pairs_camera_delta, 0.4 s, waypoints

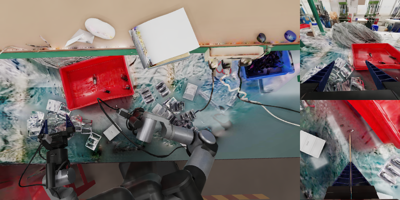R -98 89 1049, -37 -9 92, 42 -91 8, 4. L -459 92 903, -23 -91 34, 97 -24 0, 103. Camera 1071, 0 -8 -100

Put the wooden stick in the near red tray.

R: position x=-10 y=-21 z=-55 rotation rx=+0.7 ry=-0.5 rz=+0.4 grip=-4
